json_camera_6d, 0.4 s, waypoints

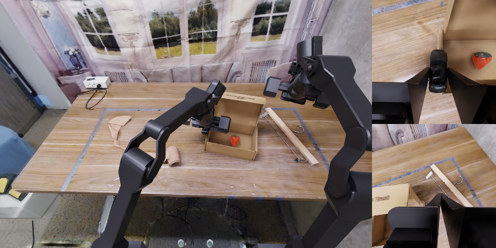R 365 -89 628, 26 14 96, 91 29 -29, 0. L 84 12 747, 15 34 93, 95 21 -23, 26. Camera 653, -2 -69 -72
{"right": {"position": [0.365, -0.089, 0.628], "rotation": [0.314, -0.948, 0.050, 0.914, 0.288, -0.287], "gripper": 0.000}, "left": {"position": [0.084, 0.012, 0.747], "rotation": [0.268, -0.918, 0.291, 0.952, 0.206, -0.227], "gripper": 0.026}}

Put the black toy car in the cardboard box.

{"right": {"position": [0.367, -0.089, 0.627], "rotation": [0.312, -0.949, 0.050, 0.915, 0.286, -0.283], "gripper": 0.001}, "left": {"position": [0.147, 0.050, 0.766], "rotation": [0.232, -0.924, 0.305, 0.963, 0.174, -0.204], "gripper": 0.008}}
